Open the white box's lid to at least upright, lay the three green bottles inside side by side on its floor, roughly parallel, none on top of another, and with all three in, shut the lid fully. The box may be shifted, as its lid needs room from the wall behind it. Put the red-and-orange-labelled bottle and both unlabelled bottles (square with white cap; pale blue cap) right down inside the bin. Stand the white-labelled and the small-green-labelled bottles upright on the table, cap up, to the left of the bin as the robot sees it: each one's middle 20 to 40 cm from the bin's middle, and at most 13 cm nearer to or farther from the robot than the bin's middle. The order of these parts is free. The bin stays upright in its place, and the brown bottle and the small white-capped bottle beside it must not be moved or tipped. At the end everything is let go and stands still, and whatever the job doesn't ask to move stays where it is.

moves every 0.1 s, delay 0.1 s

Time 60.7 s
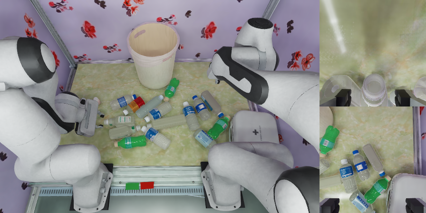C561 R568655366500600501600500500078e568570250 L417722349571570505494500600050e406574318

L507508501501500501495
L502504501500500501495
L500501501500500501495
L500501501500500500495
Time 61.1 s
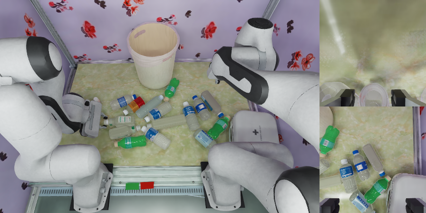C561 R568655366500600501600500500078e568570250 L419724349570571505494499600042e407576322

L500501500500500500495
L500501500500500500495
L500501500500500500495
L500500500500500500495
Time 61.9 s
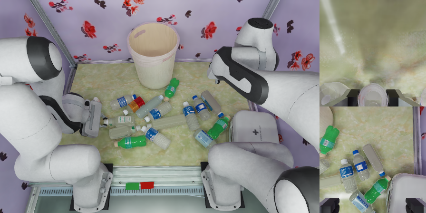C561 R568655366500600501600500500078e568570250 L419724349570571505494499600029e407574319

L496472500
L497464499
L499468497
L501486497
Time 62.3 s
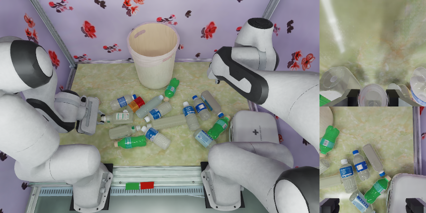C561 R568655366500600501600500500078e568570250 L418713349570571506494498600029e407570310

L500495499
hold
hold
hold
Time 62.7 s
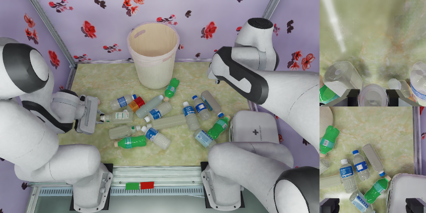C561 R568655366500600501600500500078e568570250 L418712349570571505494499600029e408567303

hold
L499486501
L499472502500500501500
L495463517500500510500
L492465528499500519500
L490468546498501527500
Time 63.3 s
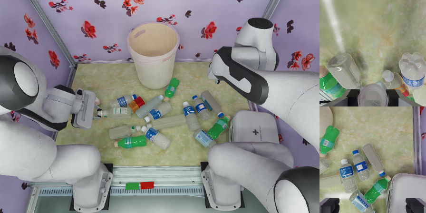C561 R568655366500600501600500500078e568570250 L416700356560580505494498600029e409564292

L489468552498501530500
L484468556498500532500
L483469554498500532500
L482479554498500533500
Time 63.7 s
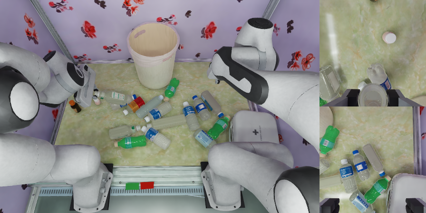C561 R568655366500600501600500500078e568570250 L411686378520598503497497600029e413564287

L488492535498500521500
L490499535498500520500
L491497523500500514500
L489494541500500523500
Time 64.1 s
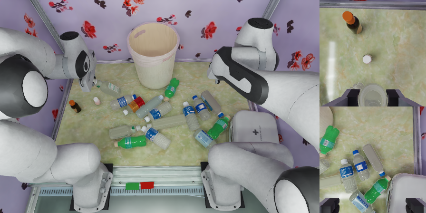C561 R568655366500600501600500500078e568570250 L406683393489599502498498600029e413566298

L487497550499500529500
L482496565499500536500
L486496565499500534500
L488500550499500528500
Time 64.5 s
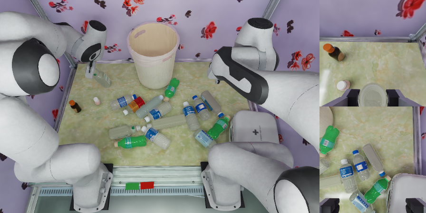C561 R568655366500600501600500500078e568570250 L400682415448585500500500600029e413572315

L489504540500500523500
L494519521500500512500
L498527510501500504500
L500524500
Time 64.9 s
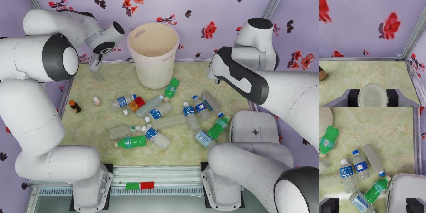C561 R568655366500600501600500500078e568570250 L397688425431573500500500600029e416581329

L500514501
L502504501500501500526
L502501501500501500526
L501500501500500500517
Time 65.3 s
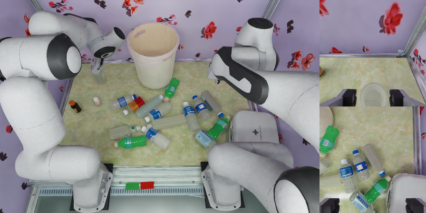C561 R568655366500600501600500500078e568570250 L397692426431573500500500600056e416583332

hold
hold
hold
hold
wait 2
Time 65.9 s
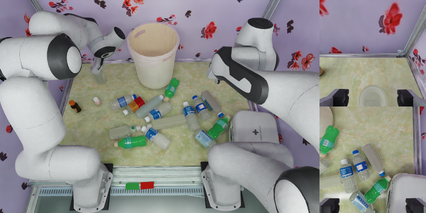C561 R568655366500600501600500500078e568570250 L397692426431573500500500600056e416583332

hold
hold
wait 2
L505487500
L509474500
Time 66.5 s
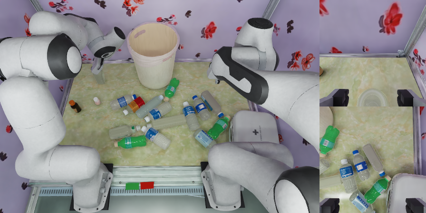C561 R568655366500600501600500500078e568570250 L398691426431573500500500600056e416582330

L519460499
L525458498
L529475488501497496500
L529491478503495493500
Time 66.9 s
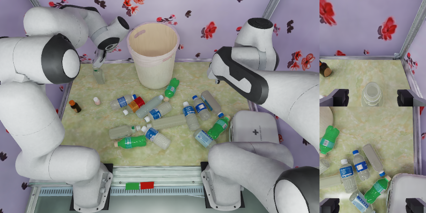C561 R568655366500600501600500500078e568570250 L408676425433574500499499600056e418577324

L525512462506491489495
L525522454508489486495
L527529447508488484500
L528529446508487483500
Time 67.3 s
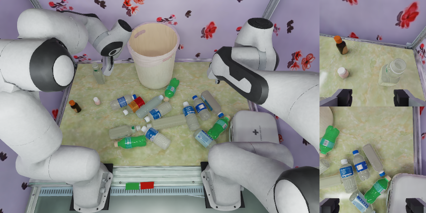C561 R568655366500600501600500500078e568570250 L419683408448585498482491598048e419572315

L529529445508486483496
L529528446509486483500
L529528446509487483495
L530528445509487483500
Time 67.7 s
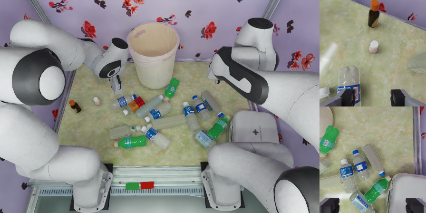C561 R568655366500600501600500500078e568570250 L432695386470595500459487590041e419568305

L528527448509487484500
L527525451508488485500
L519518464506491489500
L513512476504494492500
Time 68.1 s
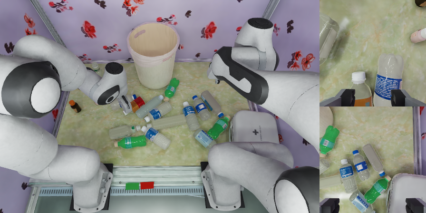C561 R568655366500600501600500500078e568570250 L443706366490599507442489581041e420566300

L505504492503497497500
L502501497
hold
hold
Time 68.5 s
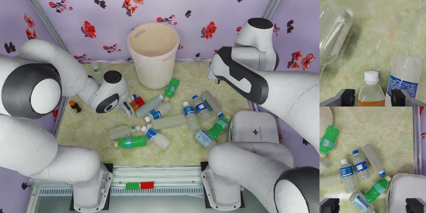C561 R568655366500600501600500500078e568570250 L444707364492599509439488579041e420566301

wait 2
L499515500
L499530501
L500542503
L500542505
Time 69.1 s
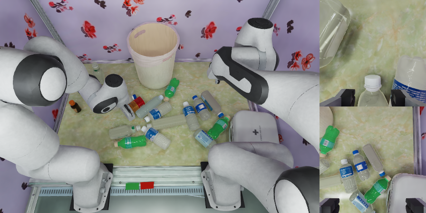C561 R568655366500600501600500500078e568570250 L443717364493599508439489579041e421570311

L501530504
L501522503
L499509502500501499495
L499502501500501499495
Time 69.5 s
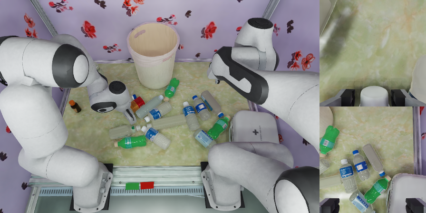C561 R568655366500600501600500500078e568570250 L443727365492599509440488579040e425577324

L500498500500500500495e504499497
L501499500500500500495e506499497
L502499499500500500495
L500499499500500499495
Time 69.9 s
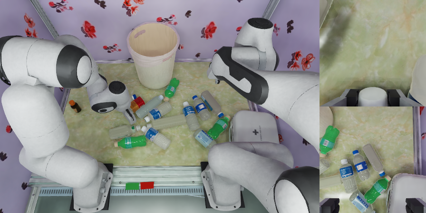C561 R568655366500600501600500500078e568570250 L444727365492599508440489579030e426578324

L499499500500500500495
L501500500500500500495
L502500500500500500495
L500493501500500500507
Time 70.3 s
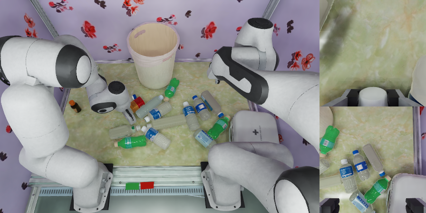C561 R568655366500600501600500500078e568570250 L444727365493599508440489579030e425577323

L499485501
L499477499
L499476498
L500479498
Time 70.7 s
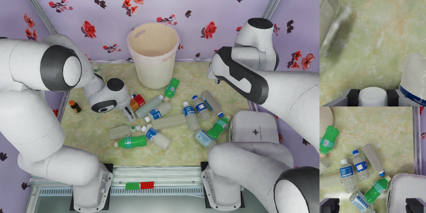C561 R568655366500600501600500500078e568570250 L443719365493599509440488579030e421573316

L500481499
L500489499
L500497499
L501502500
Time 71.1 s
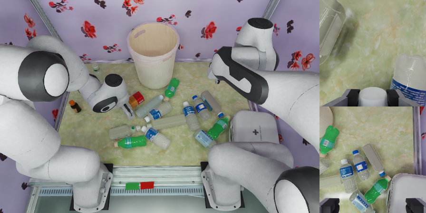C561 R568655366500600501600500500078e568570250 L443714365492599509440489579030e419569309

hold
hold
hold
hold
